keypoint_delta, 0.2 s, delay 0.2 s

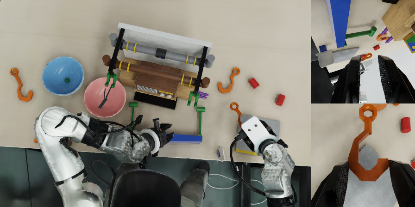R 282 863 157, -14 75 65, 78 -31 54, 47. L 39 817 142, 57 71 41, -20 -37 91, 21. Camera 940, 0 97 26, 100 0 0

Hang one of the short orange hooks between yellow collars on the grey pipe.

R464483513495508475448509486 L500500500
